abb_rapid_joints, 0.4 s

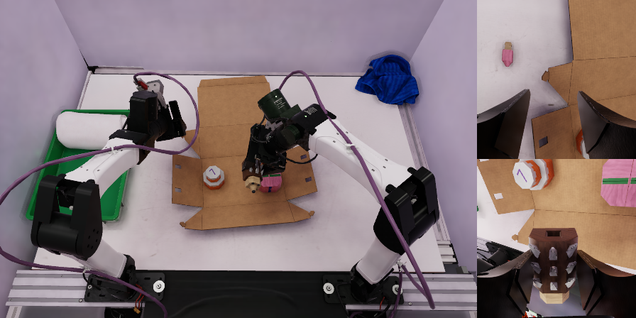R joints 38 97 87 -54 -12 46, 267 -24 169, 22 43 -88, -4 -89 -45, 46. L joints -13 89 57 -3 1 -20, 426 204 132, 81 -18 -56, -2 -96 28, 55. Camera -178 9 943, 52 1 -85, 1 -100 0
T_ROB_R: MoveAbsJ [38.3,96.6,86.6,-53.9,-11.9,45.9], vmax, fine, tool0;
T_ROB_R: g_MoveTo 45.8;
T_ROB_L: MoveAbsJ [-12.6,89.1,57.4,-2.8,1.0,-19.7], vmax, fine, tool0;
T_ROB_L: g_MoveTo 54.9;

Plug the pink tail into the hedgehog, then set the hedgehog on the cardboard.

T_ROB_R: MoveAbsJ [36.7,93.7,82.6,-47.1,-15.4,33.9], vmax, fine, tool0;
T_ROB_R: g_MoveTo 1.6;
T_ROB_L: MoveAbsJ [-9.0,98.6,58.3,12.4,-5.1,-5.7], vmax, fine, tool0;
T_ROB_L: g_MoveTo 55.2;
